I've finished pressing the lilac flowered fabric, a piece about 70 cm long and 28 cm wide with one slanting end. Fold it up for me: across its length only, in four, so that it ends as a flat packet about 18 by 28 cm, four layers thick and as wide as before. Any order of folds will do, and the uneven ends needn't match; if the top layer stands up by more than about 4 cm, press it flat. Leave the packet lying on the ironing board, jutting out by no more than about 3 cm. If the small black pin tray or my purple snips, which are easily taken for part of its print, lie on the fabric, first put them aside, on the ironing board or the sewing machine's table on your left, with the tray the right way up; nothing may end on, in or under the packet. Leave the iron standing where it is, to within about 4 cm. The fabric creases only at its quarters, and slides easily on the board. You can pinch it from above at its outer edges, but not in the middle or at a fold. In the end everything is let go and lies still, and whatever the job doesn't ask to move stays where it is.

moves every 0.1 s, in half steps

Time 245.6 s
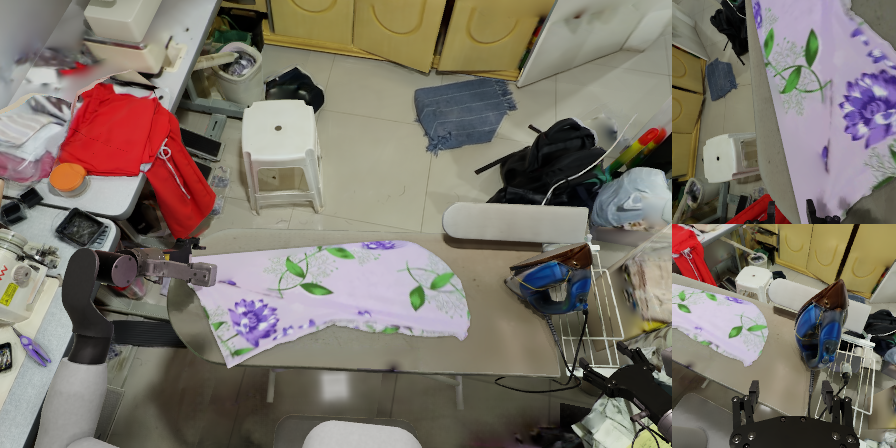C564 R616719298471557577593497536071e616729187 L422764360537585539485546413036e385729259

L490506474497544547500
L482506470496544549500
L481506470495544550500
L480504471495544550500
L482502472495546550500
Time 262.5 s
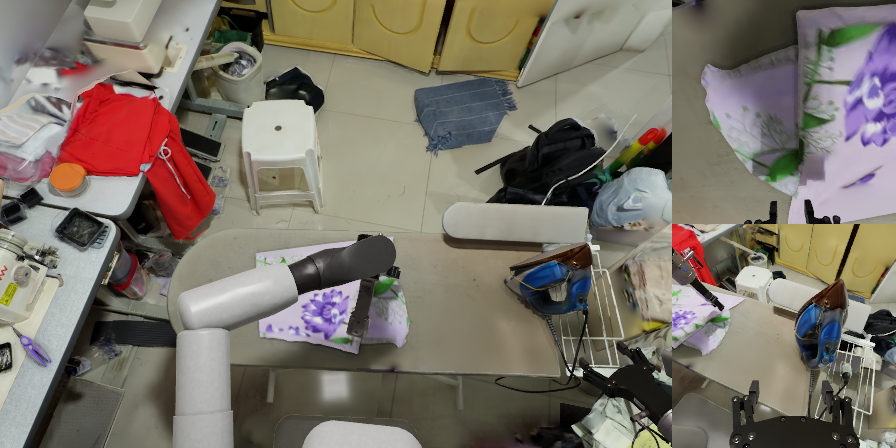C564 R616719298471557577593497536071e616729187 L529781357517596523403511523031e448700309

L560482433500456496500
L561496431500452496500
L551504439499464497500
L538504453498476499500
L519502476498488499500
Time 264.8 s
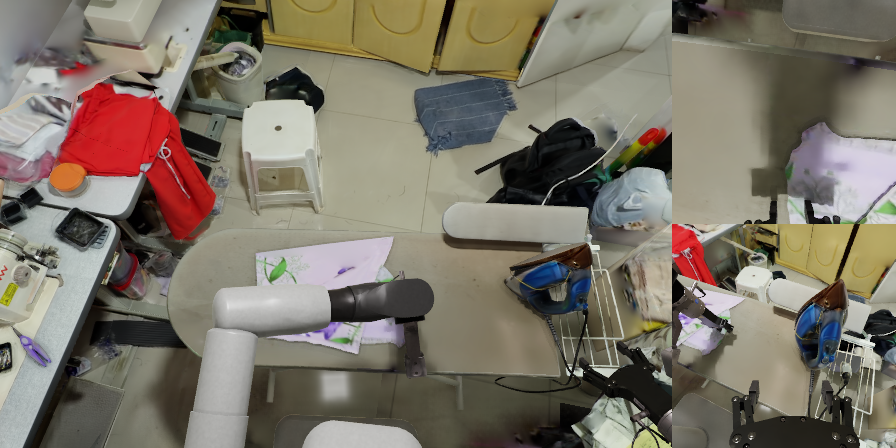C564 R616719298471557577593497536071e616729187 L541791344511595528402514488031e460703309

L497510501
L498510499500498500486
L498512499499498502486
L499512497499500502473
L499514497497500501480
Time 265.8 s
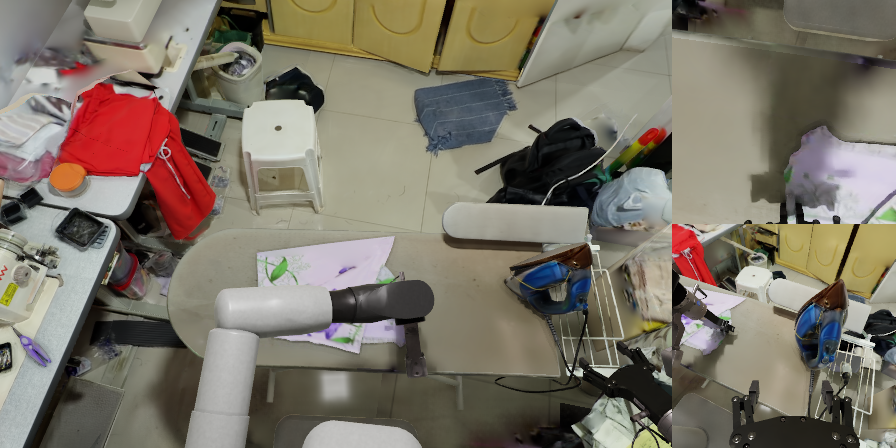C564 R616719298471557577593497536071e616729187 L541792344511595528402515488009e461704309

L496504498
L500500500
hold
hold
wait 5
L494456499
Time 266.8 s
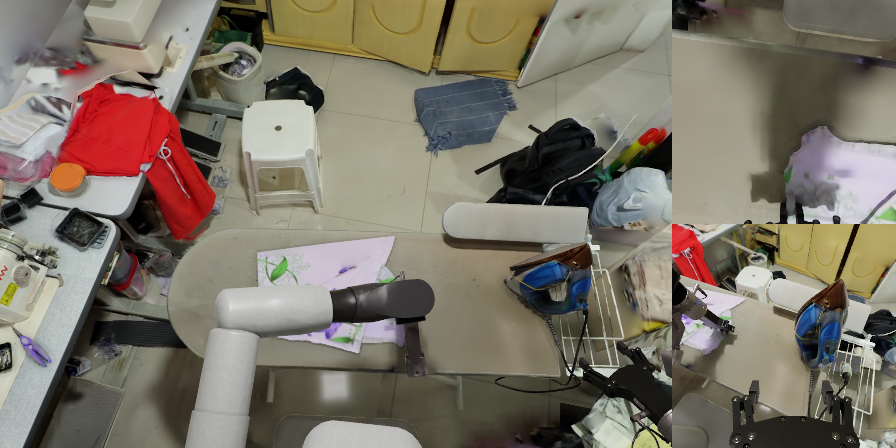C564 R616719298471557577593497536071e616729187 L541791344510596527402514487009e459702309

L487412499499500497491
L479390504505500485491
L469394501506500476491
L455400498503500473491
L449404497504500471491
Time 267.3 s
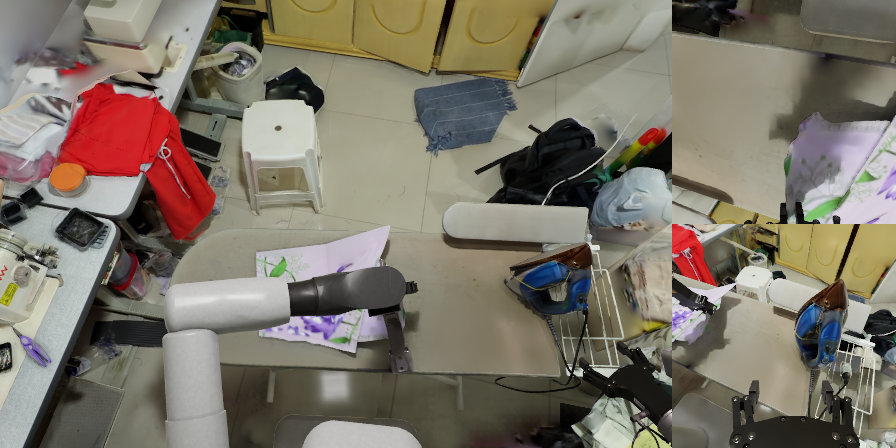C564 R616719298471557577593497536071e616729187 L534767343525592529405530488009e441692306

L436410496503500477491
L426416494503500488491
L419428495e419462455
L415438495501500503492e427462452
L416458498501498512492
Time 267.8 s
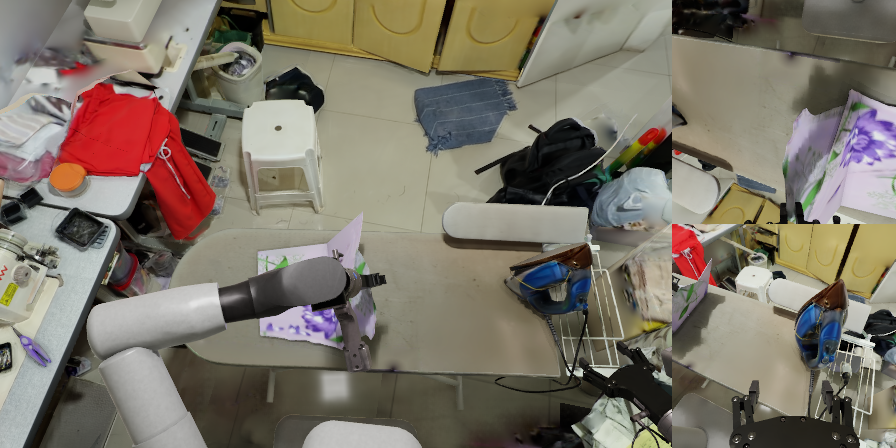C564 R616719298471557577593497536071e616729187 L514750341530591529407535489009e419685297

L422472498499498517492
L440482497500500515492
L441486500499500517492e488460473
L430492495497500523492e491452470
L438490501500498520492
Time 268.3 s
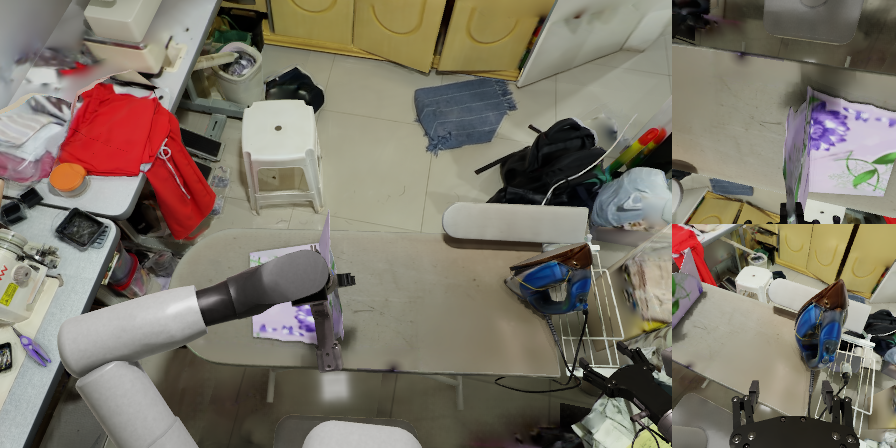C564 R616719298471557577593497536071e616729187 L498746339515595527402518488009e415677291

L440496502501498518492
L432502496500500520492
L443500496500500515492e495464472
L443502496498498514492e497460468
L428502499500498520492
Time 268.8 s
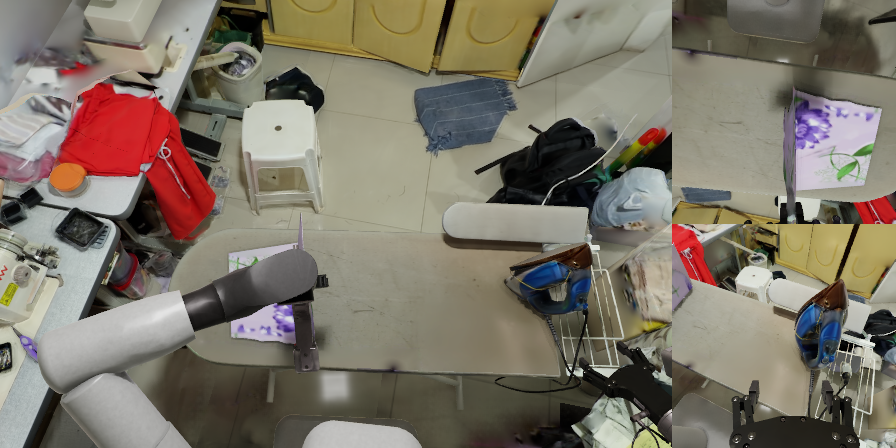C564 R616719298471557577593497536071e616729187 L482747338500597526401503488009e413671285

L442504498500500515492
L445510495500500511492
L434516495499500513492e487478470
L442514494497498512492e496470470
L439524490497498512492
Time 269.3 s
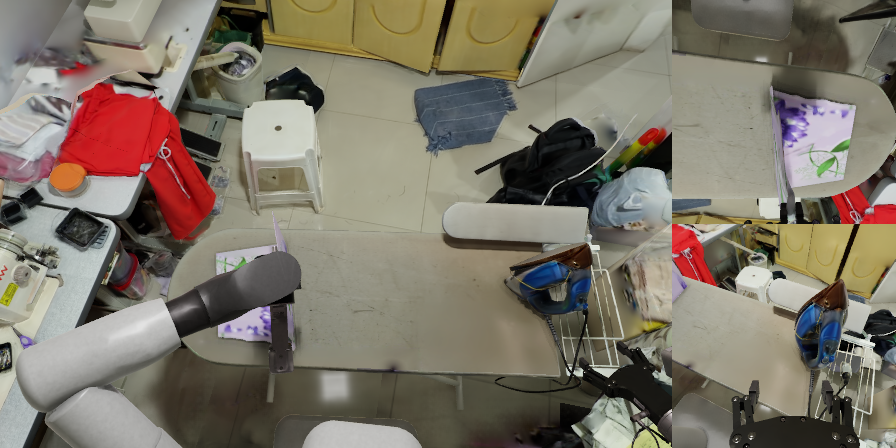C564 R616719298471557577593497536071e616729187 L468748338489596527401493487009e409668279

L436536487496500509492
L441540485495500507492
L445554482494498504492e480504480
L450564480494500499492e476512481
L450566476494500499492
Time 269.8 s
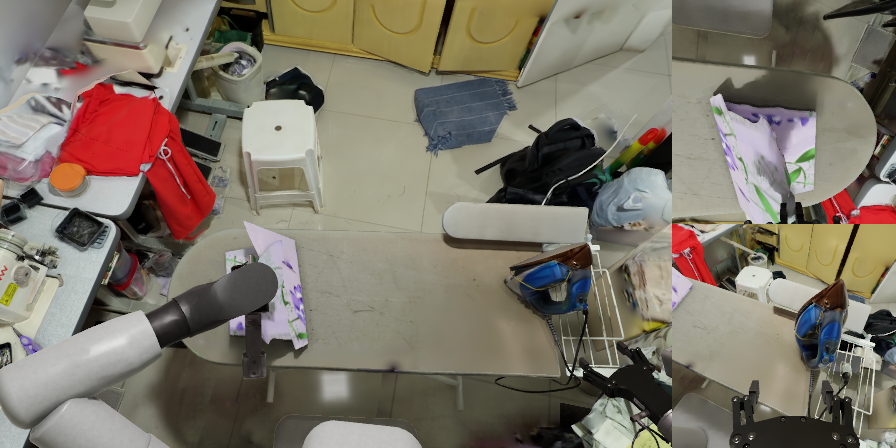C564 R616719298471557577593497536071e616729187 L453758337485595526402488487009e403671275

L458562481495500496492
L464568486496500494492
L466570487497500492492
L476570489499500493492e458572492
L487564490499498493492e464574497
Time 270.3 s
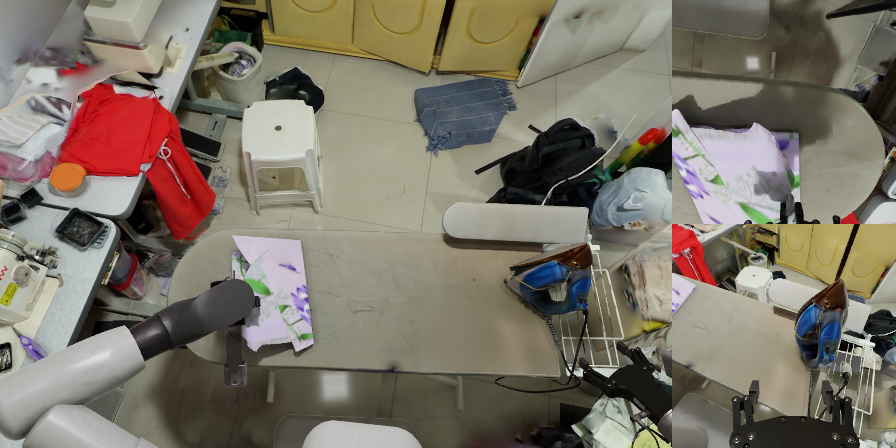C564 R616719298471557577593497536071e616729187 L445773336489596527401492488009e394682272

L496558489497498492492
L497546492499500493492
L496526494
L498522495497498497492e488532497
L499522497e488536497
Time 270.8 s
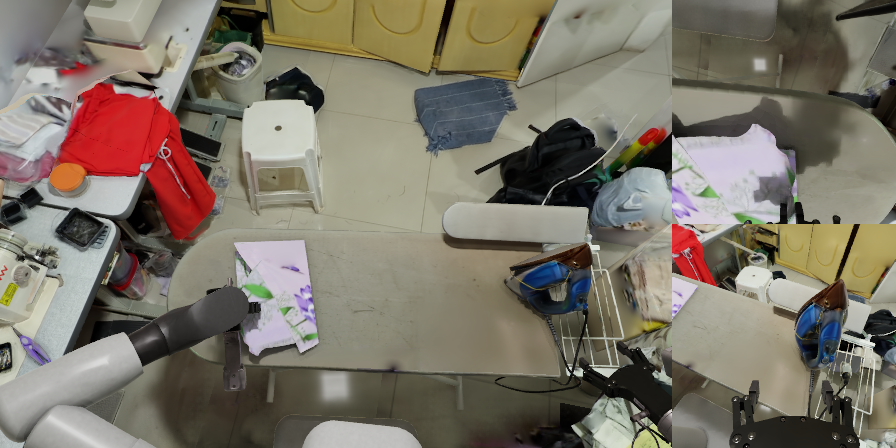C564 R616719298471557577593497536071e616729187 L444782335493596526401496488009e390691272

L500524496500500496492
L502520496
L502518496500500496492
L501518498
L499518497499498497492
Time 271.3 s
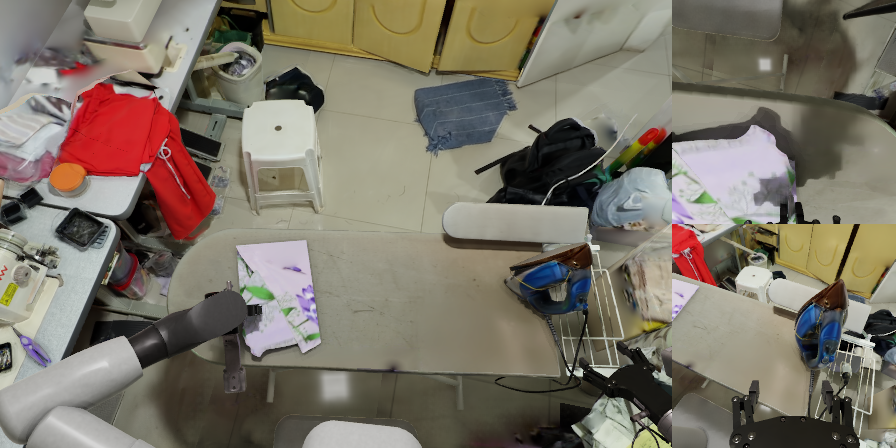C564 R616719298471557577593497536071e616729187 L445786335496596527401499488009e389694271

L499518497e495520498
L499510497499500497523e493518495
L499504497498500499523
L497500501500500500519
L499500502500500500505
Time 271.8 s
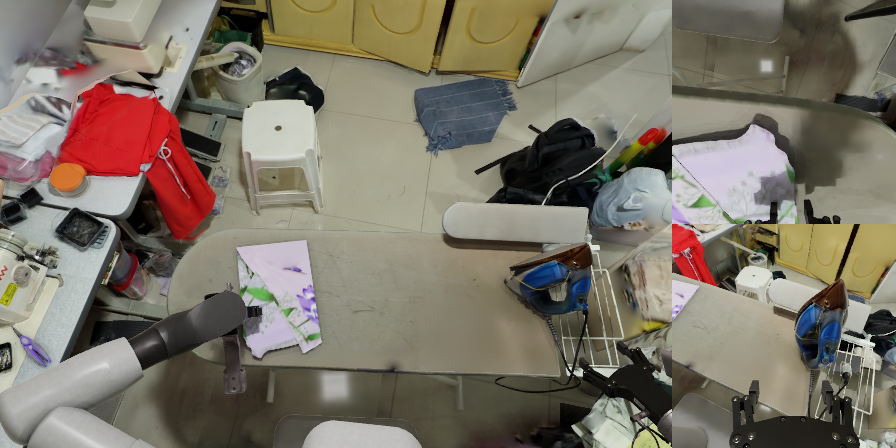C564 R616719298471557577593497536071e616729187 L445788334497597526401500488031e389697271

hold
hold
hold
hold
hold
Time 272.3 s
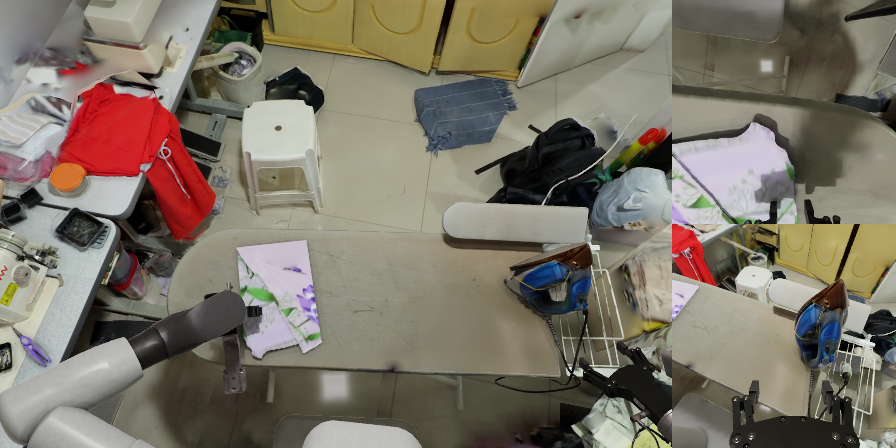C564 R616719298471557577593497536071e616729187 L445788335497597526401500488031e388696271

hold
hold
L500482500
L500462500
L508434506
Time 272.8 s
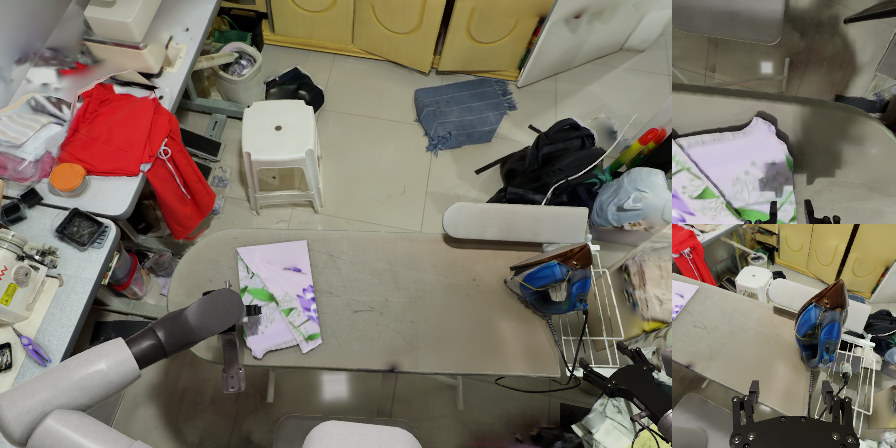C564 R616719298471557577593497536071e616729187 L445783334497597525401500487031e389695271

L518418508
L534408517
L544404519
L543410521
L540418522
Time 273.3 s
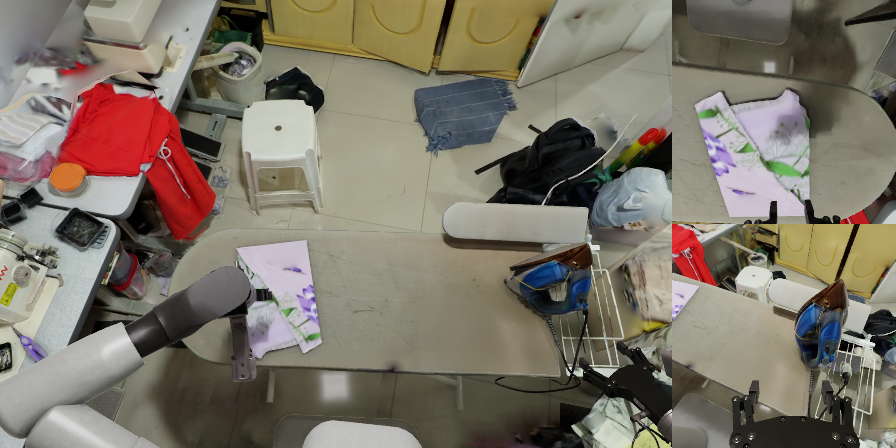C564 R616719298471557577593497536071e616729187 L454762337497597525401500487031e393687273

L529438517e533440510
L523454512e530440500
L506474507
L500490504
hold
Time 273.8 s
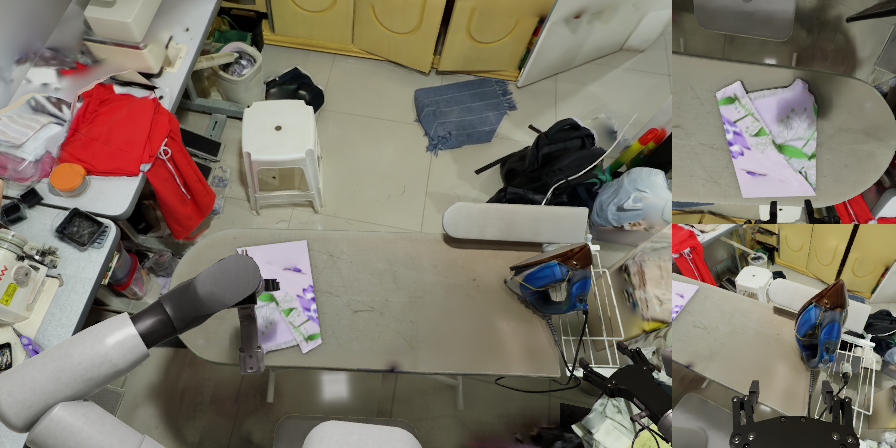C564 R616719298471557577593497536071e616729187 L458754339497597526401500488031e397678274

hold
hold
hold
hold
hold
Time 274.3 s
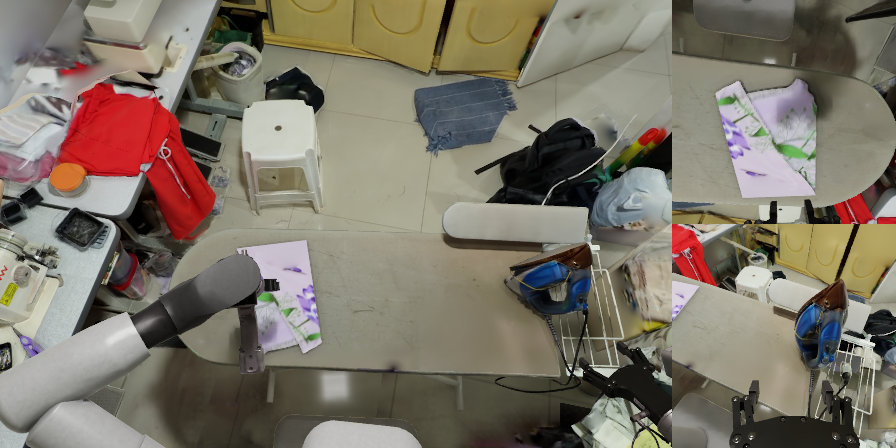C564 R616719298471557577593497536071e616729187 L458754339497597526401500488031e398678274

hold
hold
hold
hold
hold
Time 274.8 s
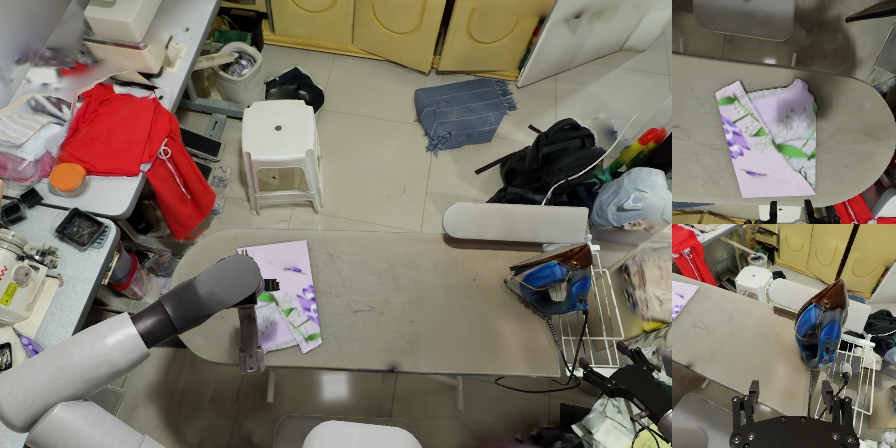C564 R616719298471557577593497536071e616729187 L458754339497597526401500488031e398678274

done
